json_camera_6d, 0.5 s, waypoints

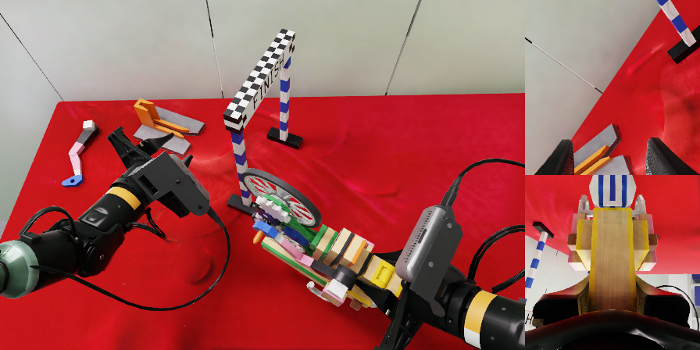R 138 128 485, -58 -10 81, -54 78 -30, 31. L -143 -41 610, 33 -56 76, 59 75 29, 40. Camera 693, -4 -52 -85
{"right": {"position": [0.138, 0.128, 0.485], "rotation": [0.604, 0.612, 0.511, -0.545, 0.785, -0.295], "gripper": 0.031}, "left": {"position": [-0.143, -0.041, 0.610], "rotation": [0.735, -0.352, -0.579, 0.590, 0.753, 0.290], "gripper": 0.040}}

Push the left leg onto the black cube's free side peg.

{"right": {"position": [0.104, 0.111, 0.493], "rotation": [0.673, 0.237, 0.701, -0.299, 0.954, -0.035], "gripper": 0.000}, "left": {"position": [-0.258, -0.093, 0.716], "rotation": [0.408, -0.852, -0.328, 0.910, 0.409, 0.068], "gripper": 0.041}}
